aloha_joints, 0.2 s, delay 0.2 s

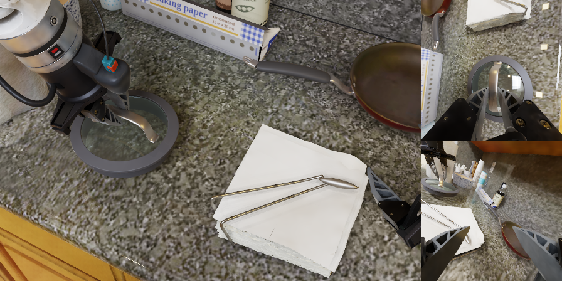R joints -63 -73 101 -90 -14 9 72, 599 -153 139, 66 70 -26, 73 -54 42, 78. L joints -6 -38 -1 -81 -12 25 -74, 553 219 96, 26 -21 -94, -96 2 -28, 16. Camera 184 -76 602, 58 24 -78, 38 -92 0
[-0.101, -0.659, -0.026, -1.414, -0.210, 0.444, -1.294, 0.20, -1.108, -1.279, 1.758, -1.576, -0.241, 0.150, 1.257, 1.00]

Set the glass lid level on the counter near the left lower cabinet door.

[-0.127, -0.504, 0.007, -1.638, -0.234, 0.502, -1.258, 0.00, -1.108, -1.279, 1.758, -1.576, -0.241, 0.150, 1.257, 1.00]
